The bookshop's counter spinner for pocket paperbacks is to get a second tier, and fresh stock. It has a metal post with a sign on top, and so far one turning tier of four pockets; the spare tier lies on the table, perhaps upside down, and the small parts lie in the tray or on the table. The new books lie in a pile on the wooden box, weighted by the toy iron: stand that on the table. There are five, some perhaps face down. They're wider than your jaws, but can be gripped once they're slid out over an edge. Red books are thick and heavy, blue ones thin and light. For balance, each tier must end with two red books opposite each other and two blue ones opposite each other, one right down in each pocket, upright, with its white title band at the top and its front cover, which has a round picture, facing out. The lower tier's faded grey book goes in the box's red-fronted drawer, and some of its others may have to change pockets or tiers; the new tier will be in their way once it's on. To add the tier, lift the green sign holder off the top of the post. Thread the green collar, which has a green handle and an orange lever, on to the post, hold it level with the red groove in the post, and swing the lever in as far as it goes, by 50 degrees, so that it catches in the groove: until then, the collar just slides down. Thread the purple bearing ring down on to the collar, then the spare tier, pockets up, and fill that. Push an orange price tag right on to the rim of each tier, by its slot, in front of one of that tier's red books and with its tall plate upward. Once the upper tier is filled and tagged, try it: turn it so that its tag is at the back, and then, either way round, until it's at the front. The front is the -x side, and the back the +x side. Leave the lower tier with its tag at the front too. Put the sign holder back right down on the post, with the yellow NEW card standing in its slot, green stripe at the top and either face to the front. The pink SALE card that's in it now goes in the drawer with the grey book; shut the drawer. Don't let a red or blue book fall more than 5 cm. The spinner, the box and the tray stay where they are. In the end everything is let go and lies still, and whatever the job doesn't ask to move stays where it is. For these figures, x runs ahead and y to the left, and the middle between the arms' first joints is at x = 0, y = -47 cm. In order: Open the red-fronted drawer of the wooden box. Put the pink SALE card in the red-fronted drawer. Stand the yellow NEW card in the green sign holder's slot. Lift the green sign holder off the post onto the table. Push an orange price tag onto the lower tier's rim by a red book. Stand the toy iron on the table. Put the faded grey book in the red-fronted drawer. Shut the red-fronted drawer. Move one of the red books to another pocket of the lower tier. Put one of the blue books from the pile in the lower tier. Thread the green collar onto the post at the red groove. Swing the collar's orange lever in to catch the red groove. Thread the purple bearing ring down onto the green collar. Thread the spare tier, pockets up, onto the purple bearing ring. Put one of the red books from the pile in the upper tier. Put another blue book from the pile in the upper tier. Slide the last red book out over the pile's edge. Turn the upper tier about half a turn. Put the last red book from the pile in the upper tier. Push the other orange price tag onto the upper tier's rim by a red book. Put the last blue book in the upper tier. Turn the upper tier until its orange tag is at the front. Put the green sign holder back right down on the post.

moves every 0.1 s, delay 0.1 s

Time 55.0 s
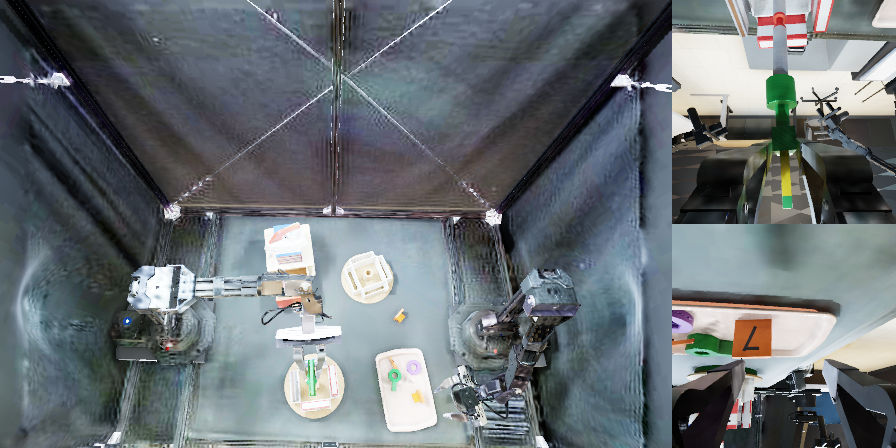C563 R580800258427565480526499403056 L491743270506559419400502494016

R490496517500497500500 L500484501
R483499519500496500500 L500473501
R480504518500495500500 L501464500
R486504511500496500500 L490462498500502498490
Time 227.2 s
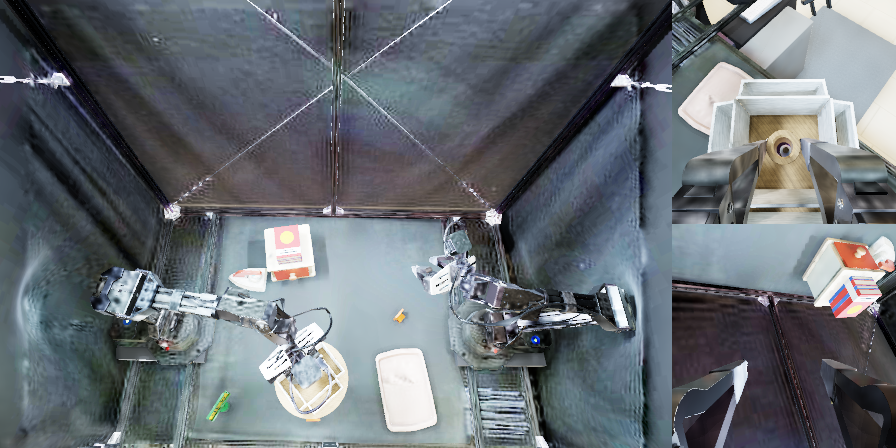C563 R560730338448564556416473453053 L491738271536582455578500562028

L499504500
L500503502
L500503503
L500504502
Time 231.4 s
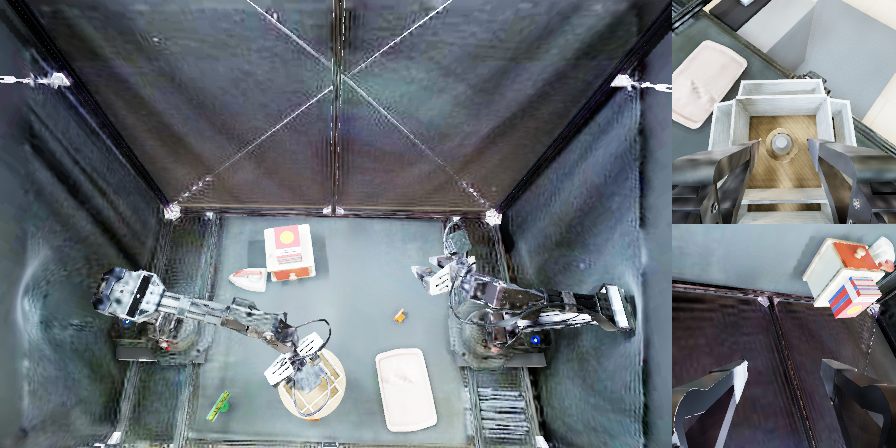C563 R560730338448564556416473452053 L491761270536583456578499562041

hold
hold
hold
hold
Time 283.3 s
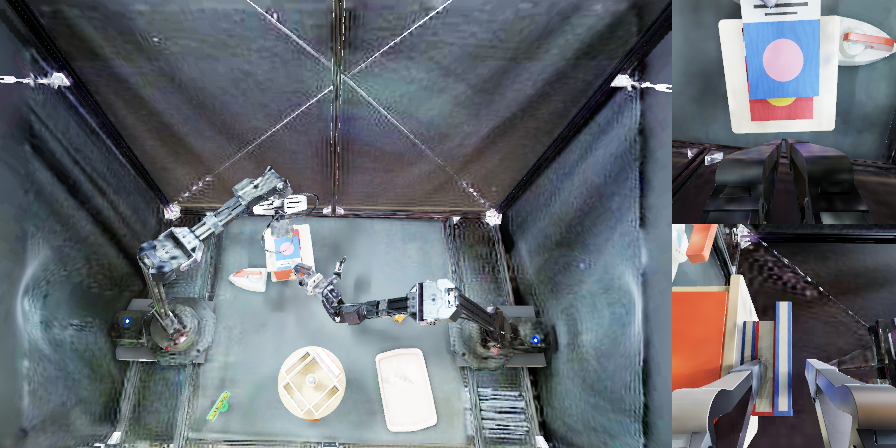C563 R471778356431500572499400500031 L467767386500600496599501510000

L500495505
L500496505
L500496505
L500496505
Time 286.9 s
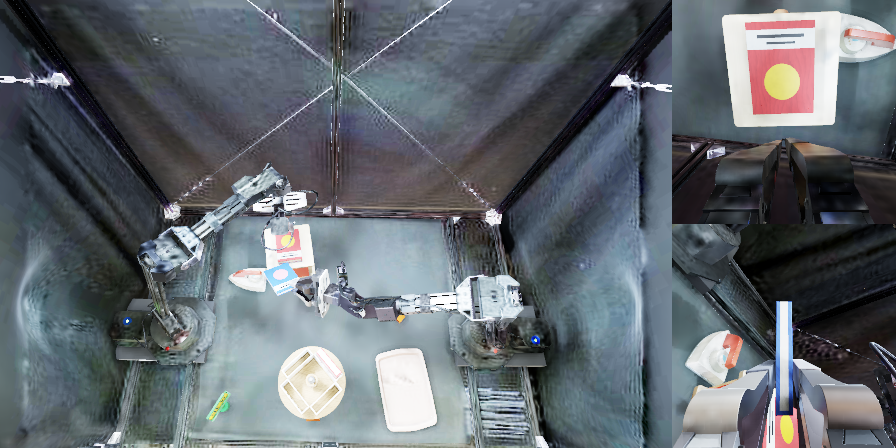C563 R474756331409526534495414551011 L467765387501600497599500511000

R510473477483489498490
R509473476483489497490
R508470474482489497490
R507466474482489498490
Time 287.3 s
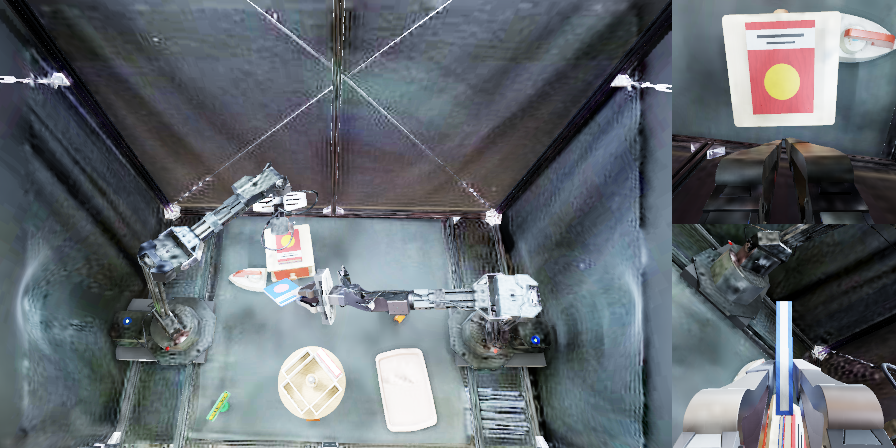C563 R476750321407535514483428567011 L467765387501600497599500511000

R507465472482489496490
R507465472485489495490
R508465471487488493490
R508465470486488492490
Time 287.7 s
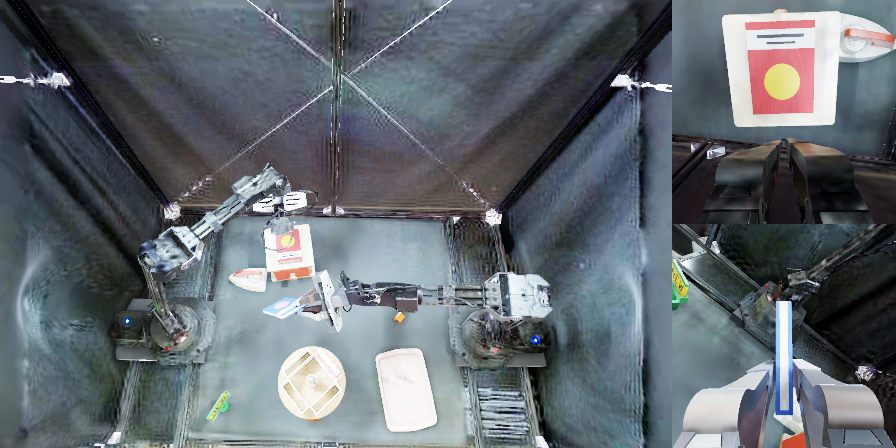C563 R479741311410542492469447579011 L467765387501600497599500511000

R509466469486488490490
R510466467487489490490
R510470465489489488490
R510475466490489488490
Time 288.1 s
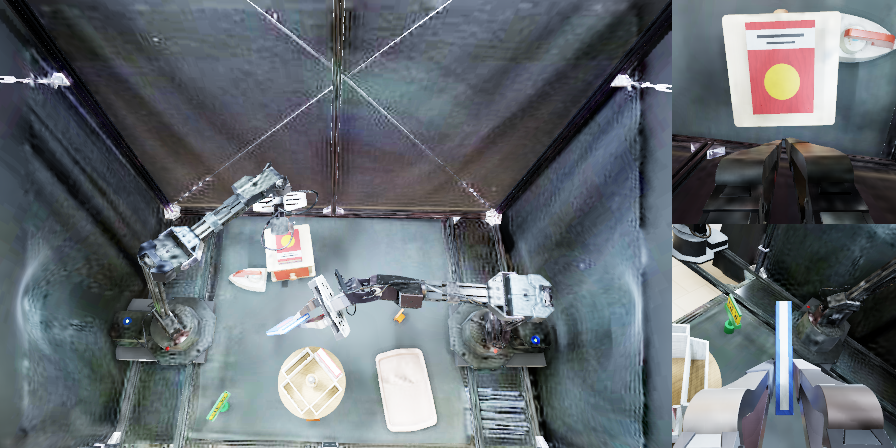C563 R481732300418550473452466581011 L467765387501600497599500511000

R506485472493491491490
R505493476495493491490
R505497477495494490490
R505499478496494489490
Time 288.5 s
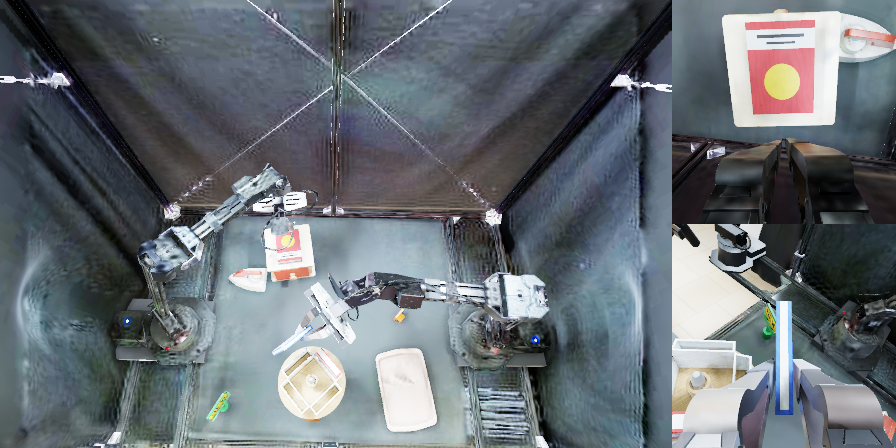C563 R484728291428558461441478578010 L467765387501600497599500511000

R503498482496496492490
R502501488497497493490
R501504492498498493490
R501505494498499493490
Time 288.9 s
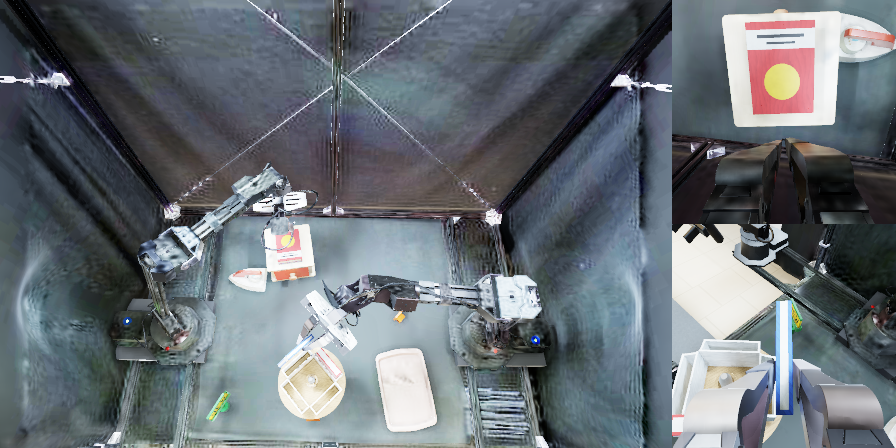C563 R485729286437564456435487575010 L467765387501600497599500511000

R501506495498499494490
R501505494497499494490
R501505493497499494490
R501503494498499495490
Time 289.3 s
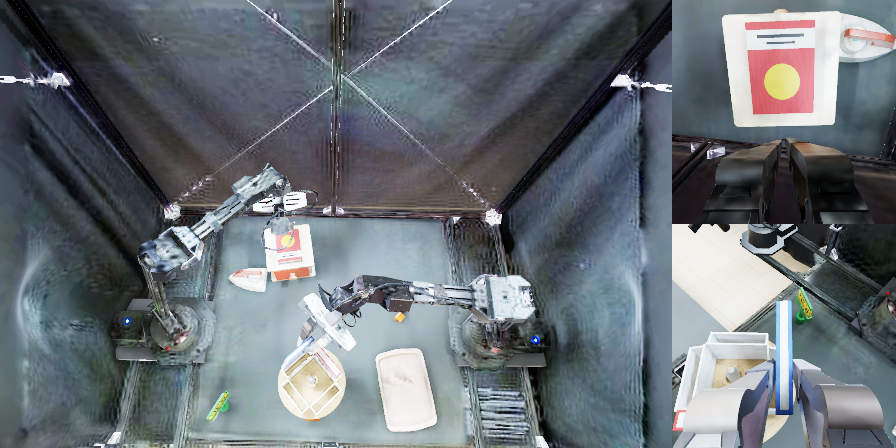C563 R485732285442568455434494575010 L467765387501600497599500511000

R500499495
R500497496
R501496496
R501496496
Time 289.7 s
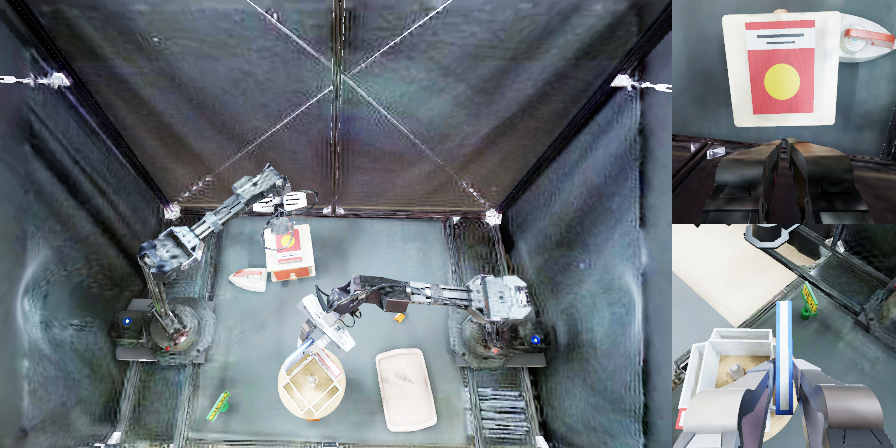C563 R485733285445570454433496574010 L467765387501600497599500511000

R501496496
R500497497
R500497497
R500499498
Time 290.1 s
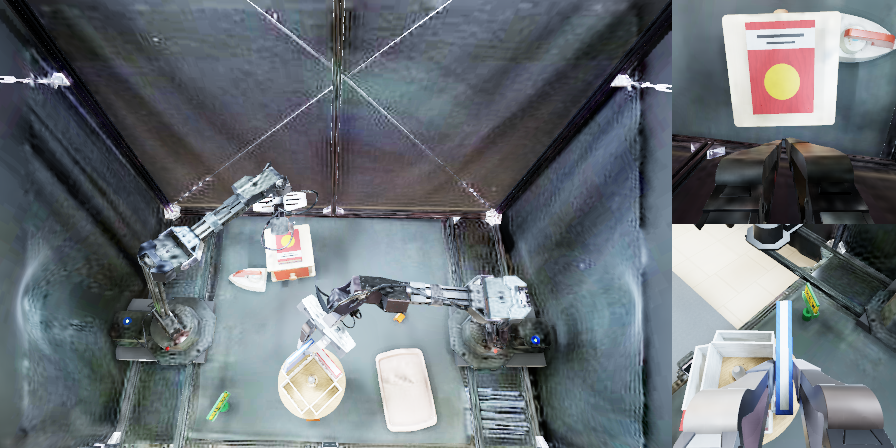C563 R485732284445569454433496574010 L467765387501600497599500511000

hold
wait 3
R500503502
R501506503499500500490
R501507504
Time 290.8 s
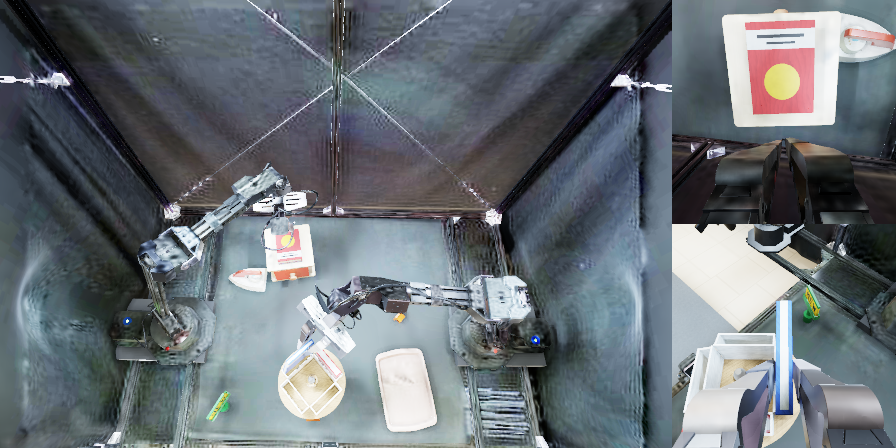C563 R485732284445569453433497574011 L467765387501600497599500511000

R502510503
R501511504
R501510503
R502509503
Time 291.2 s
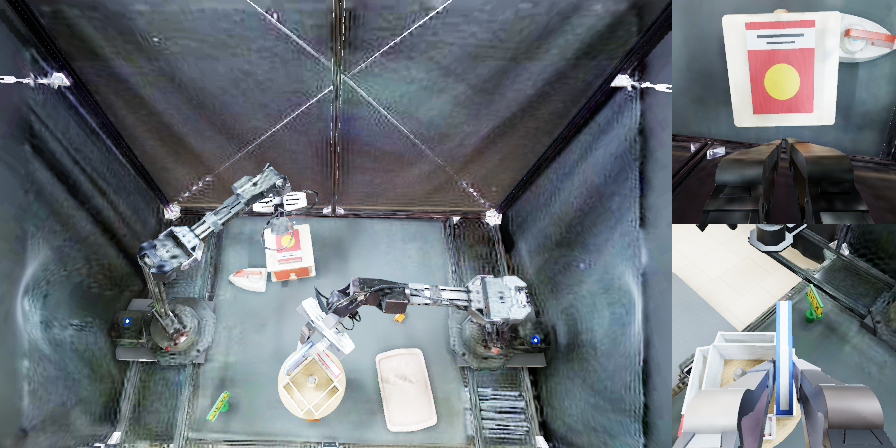C563 R485735283445568452433498574011 L467765387501600497599500511000

R502509503
R502508504
R503506504
R504504505
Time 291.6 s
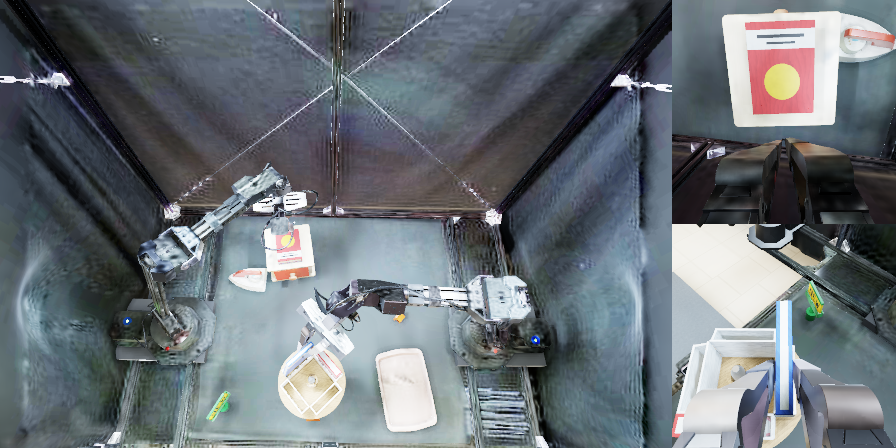C563 R485737283445569452433498574011 L467765387501600497599500511000

R504503506
R504500506499501500490
R505497505
R504497505500501500490
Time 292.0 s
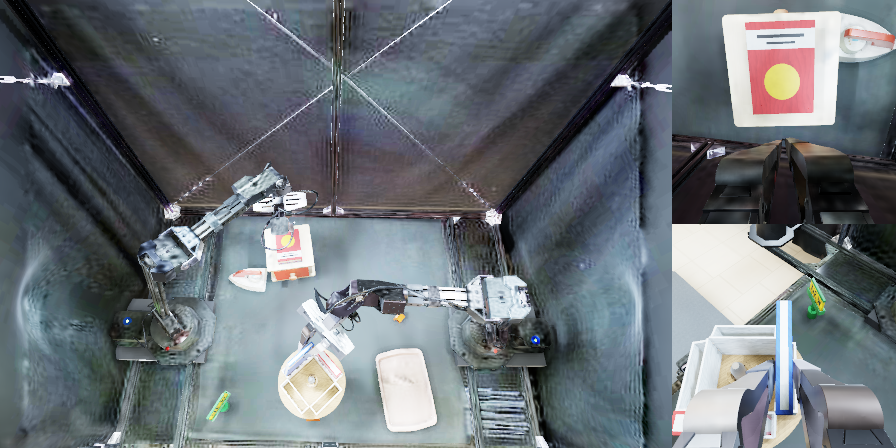C563 R485739284446569452433499574011 L467765387501600497599500511000

R503498503502500500490
R502500502503500498490
R500501501504500497490
R498502499504500497490
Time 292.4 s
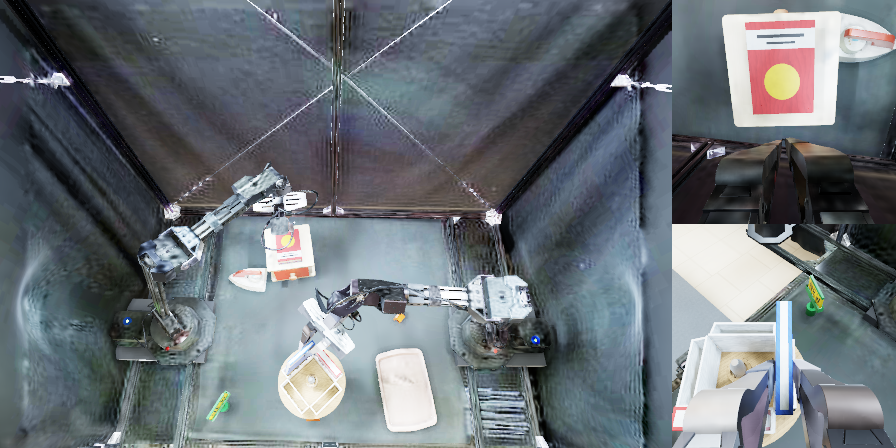C563 R486739284446570453433498574011 L467765387501600497599500511000

R497506496505500495490
R497506497504500496490
R497505497504499497490
R497507499504500496490
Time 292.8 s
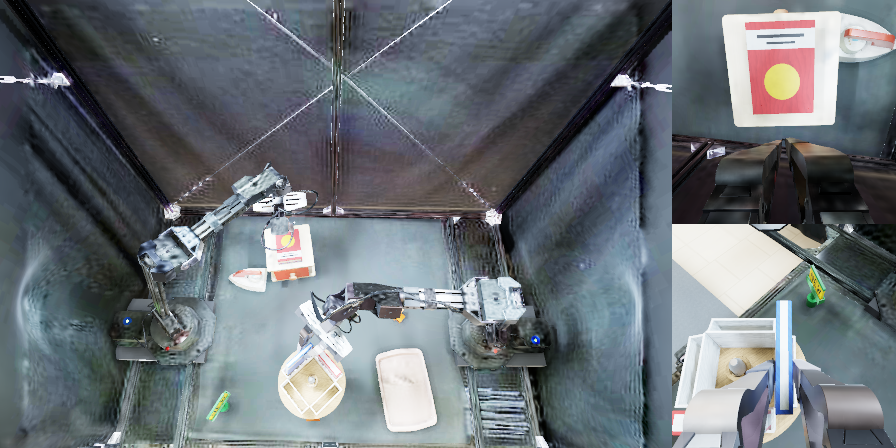C563 R485740283450574456433498574011 L467765387501600497599500511000

R497506499504500496490
R497506498504500496490
R497507499504500496490
R498507500504500496490
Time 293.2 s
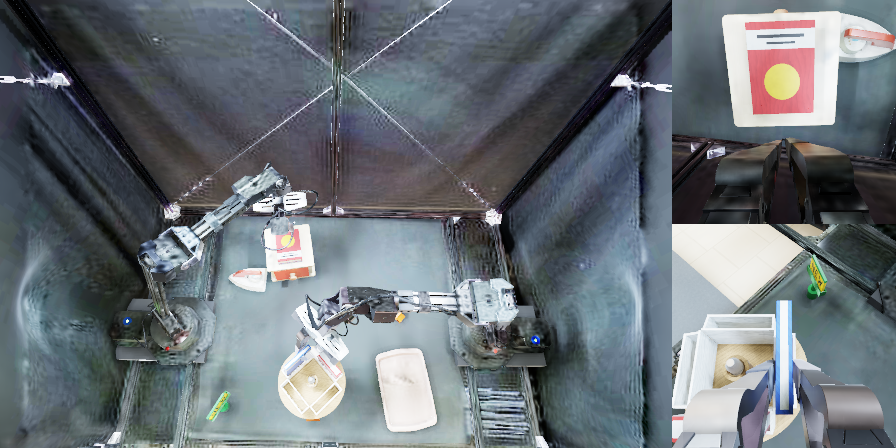C563 R484742283453578459433499575011 L467765387501600497599500511000

R499504501503500498490
R500502501
hold
hold
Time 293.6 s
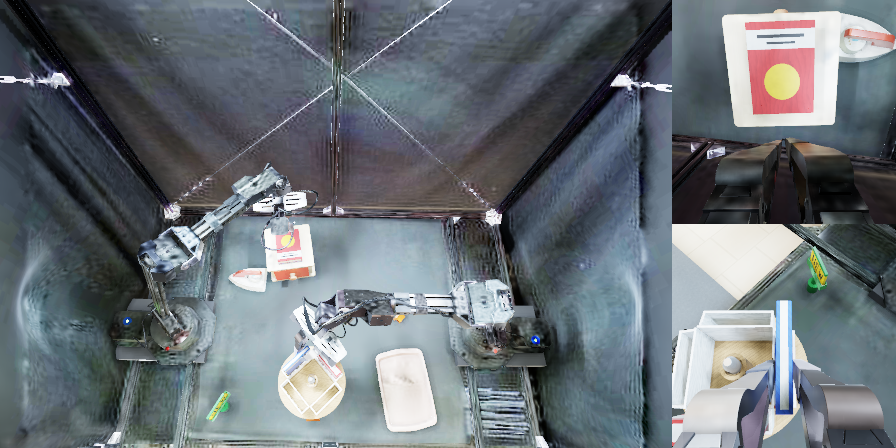C563 R483744282455581461433498575011 L467765387501600497599500511000

R500506501
R500510501
R501514501
R502512501
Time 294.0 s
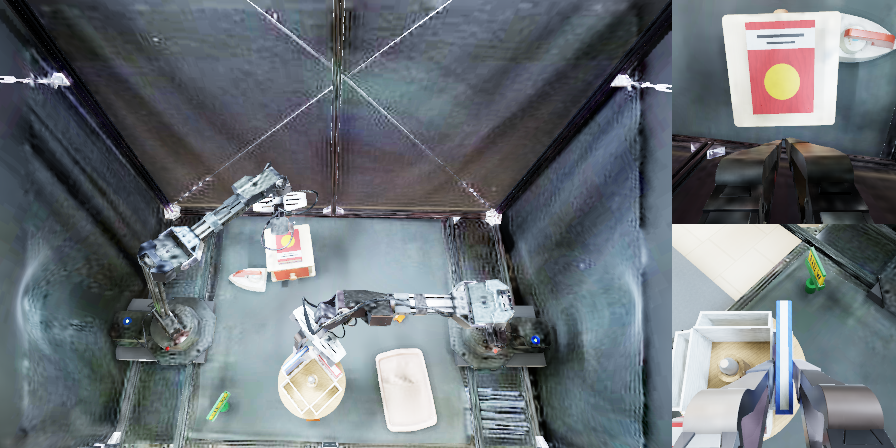C563 R483745283454580462434498575011 L467765387501600497599500511000

R502510500
R502510500
R502511500501499499490
R503511500
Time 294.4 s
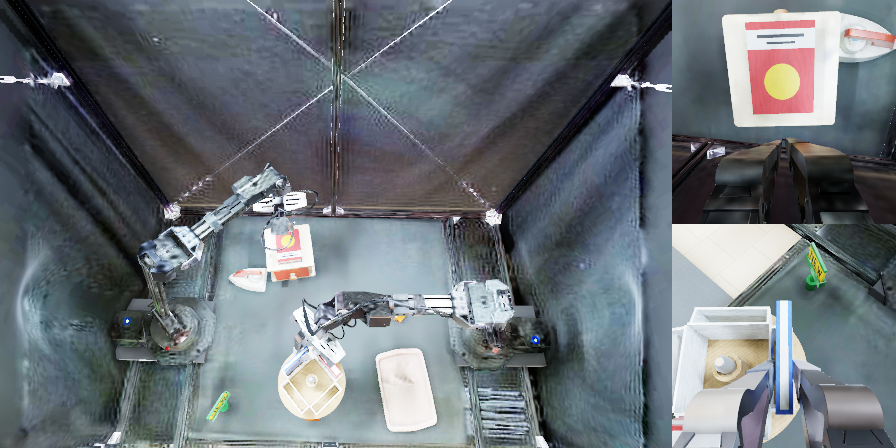C563 R482747283454580462434498575011 L467765387501600497599500511000

R502509501
R501509501
R501508500
R502507500
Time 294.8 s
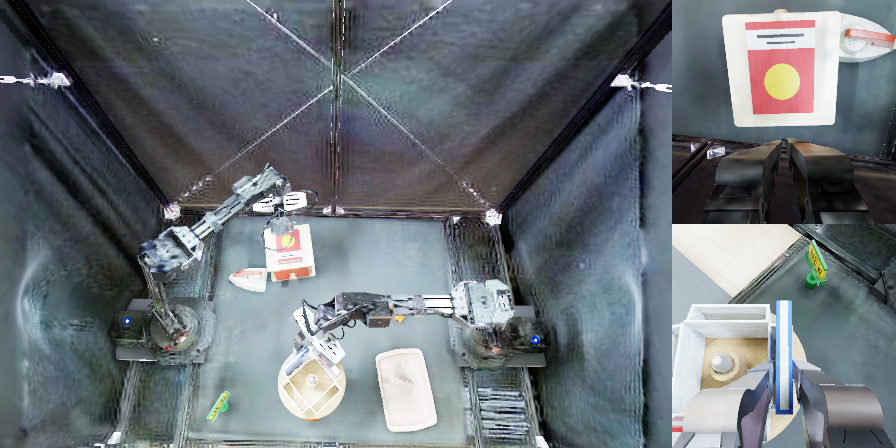C563 R482749283454580462434497575011 L467765387501600497599500511000

R502507500500499499515
R502506500500499499515
R503506501500500498512
R503506501
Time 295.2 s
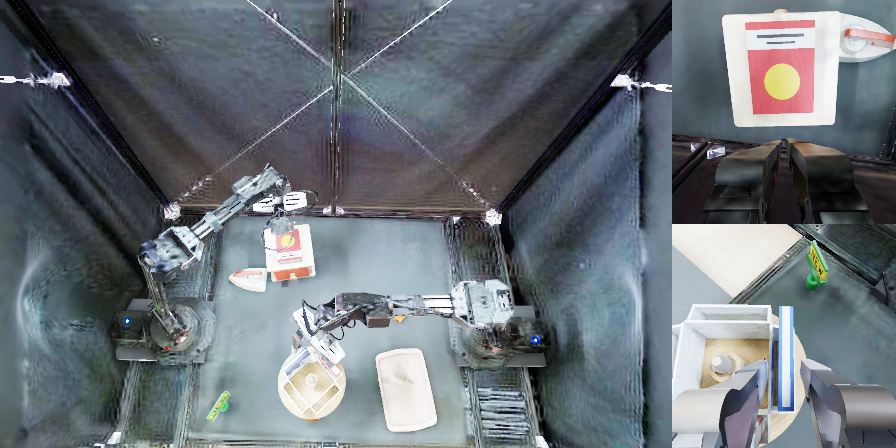C563 R482749282454580462433498575024 L467765387501600497599500511000

R502504501
R501503501
R501502501
R500502501
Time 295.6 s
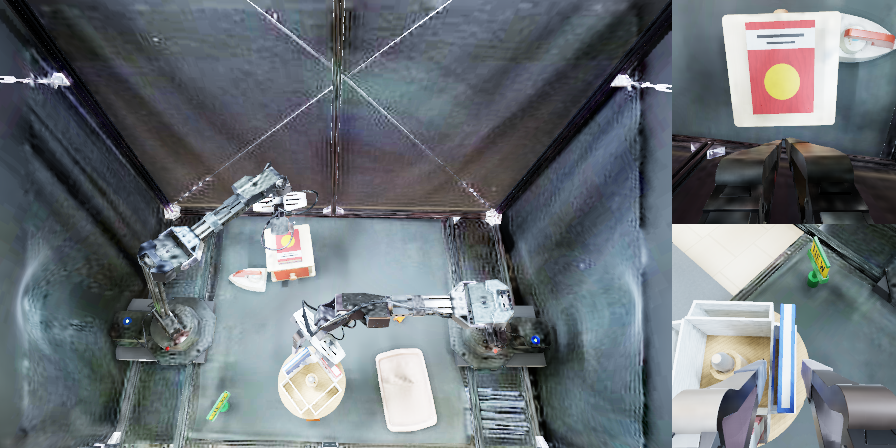C563 R483750282455581462433498575025 L467765387501600497599500511000

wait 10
R506489505 L499511505500498501500
R511478511 L497521512
R510467510502498502500 L498531509
R506458509503496505500 L498536504
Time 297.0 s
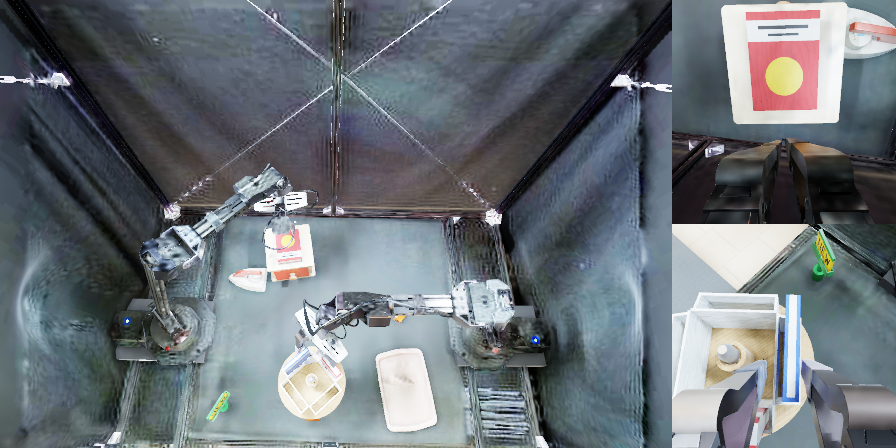C563 R485749283458582462433500574025 L467769389501600497599499512000

R501463505507490509500 L500538498
R500473503510485511500 L500538496
R500479503511483512500 L500530495
R500481502511483512500 L500521494
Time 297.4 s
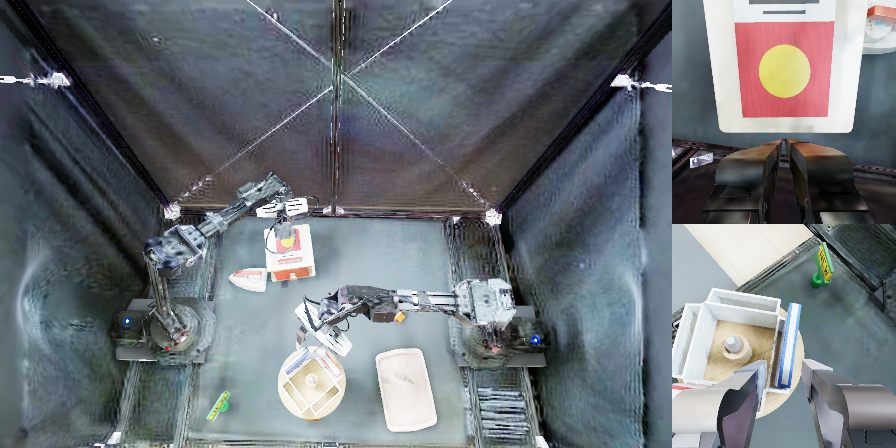C563 R486742285458583463424489564025 L467780390501600497599499513000

R500481502512483512500 L500513491
R500481501512482512500 L500509488
R500481501512482512475 L502506484
R500481500512482512475 L503503481
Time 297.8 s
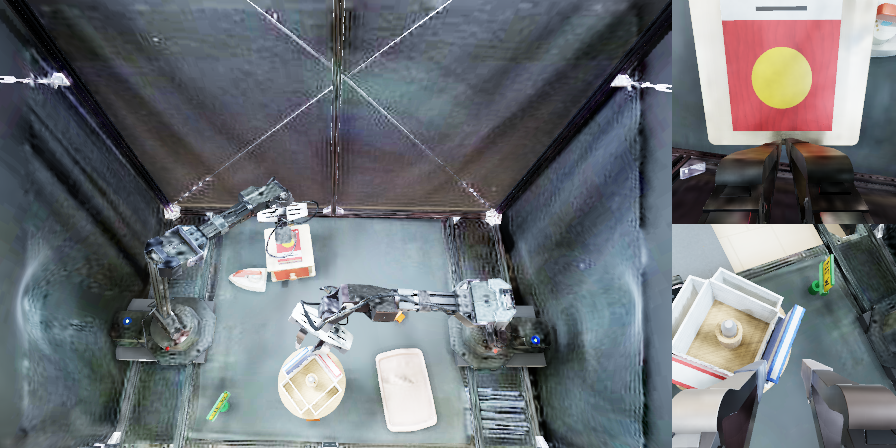C563 R486740286457583465414473543018 L466785389500600497599500514000

R501482499512482512488 L504499480
R501481499512482512500 L504497480
R501480499512482512500 L503496489
R502479500512482512500 L501494500500500499500
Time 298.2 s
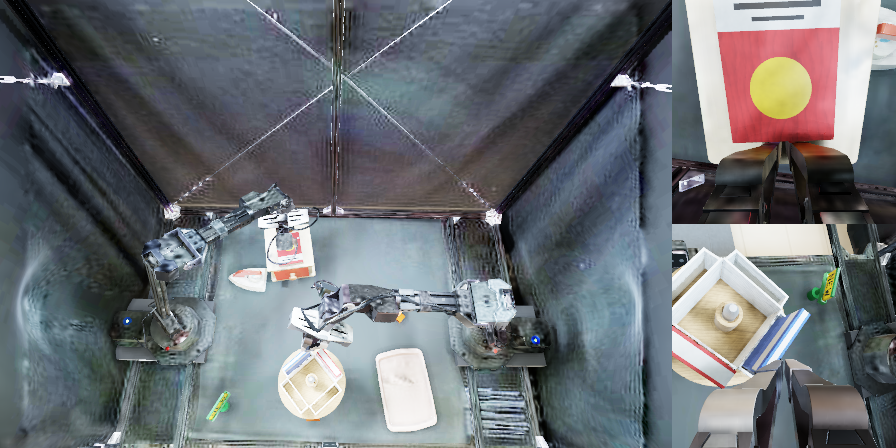C563 R486739286456584467410460518000 L467785384500600497599501514000

R502479500513482511500 L502490501
R502479501513482511500 L504487500
R503479501513481511500 L502489496
R503481501513481511500 L501492491
